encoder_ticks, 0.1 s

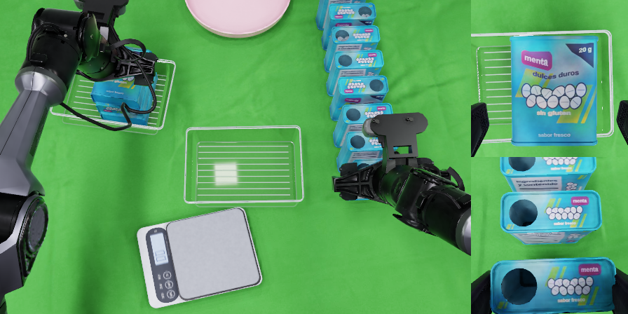R joints 26 90 -40 -45 22 65, 322 -215 103, 51 -2 -86, -2 -100 1, 81. L joints -12 128 -110 0 57 0, 518 183 133, 34 -7 -94, -25 -97 -1, 99. Camera 12 29 948, 38 -3 -92, -8 -100 0
2340,3077,1598,1541,2300,2783,81,1915,3504,793,2043,2696,2052,99

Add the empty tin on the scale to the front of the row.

2340,3077,1603,1538,2299,2788,74,1915,3501,792,2037,2699,2060,100
